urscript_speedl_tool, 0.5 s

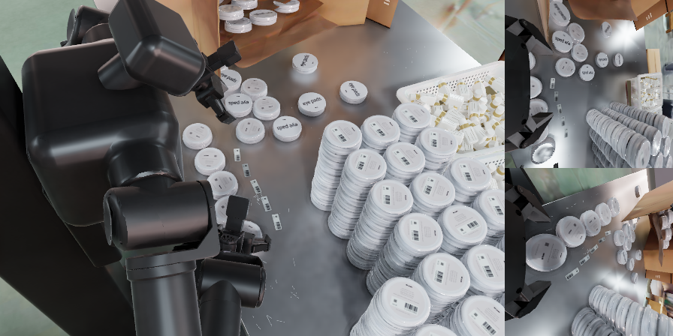R -16 967 520, 18 70 69, 97 0 -25, 107. L -52 811 807, 56 82 12, 21 0 -98, 107. Camera 1016, 0 80 60, 100 -1 0

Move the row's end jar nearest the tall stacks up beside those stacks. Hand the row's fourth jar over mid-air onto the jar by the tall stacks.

speedl(in_tool([-0.001, 0.000, 0.001, 0.00, 0.00, 0.00]), a=5) # right
rq_move(0) # right
speedl(in_tool([0.000, 0.002, 0.003, 0.00, 0.00, 0.00]), a=5) # left
rq_move(0) # left
